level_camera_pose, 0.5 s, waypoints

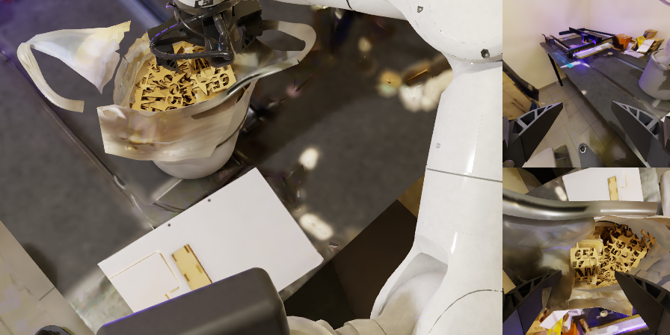R -46 840 495, -1 100 0, -94 0 -34, 86. L -426 893 227, -10 57 81, 99 2 11, 90. Camera 1106, 2 93 36, 100 -2 0
R488710374499600500406500466086 L393723307490557581599502511090

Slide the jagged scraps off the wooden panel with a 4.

R490720374499600500406499466086
